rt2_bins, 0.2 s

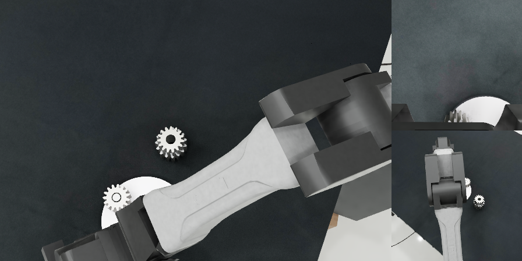R 351 339 31, 24 23 -94, 69 -72 0, 38. Camera 258 347 916, 9 -24 -97, -94 -34 0

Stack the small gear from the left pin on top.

0 132 131 145 133 122 128 165
